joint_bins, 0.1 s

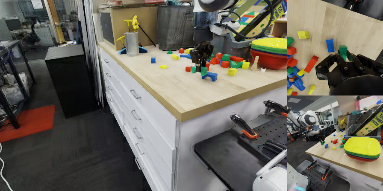R joints 9 -6 3 -151 0 145 -4, 410 80 65, -2 -2 -100, -25 97 -2, 29. Camera -94 569 306, 81 -34 -48, -42 -90 -6

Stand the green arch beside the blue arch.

128 128 128 124 129 132 123 0
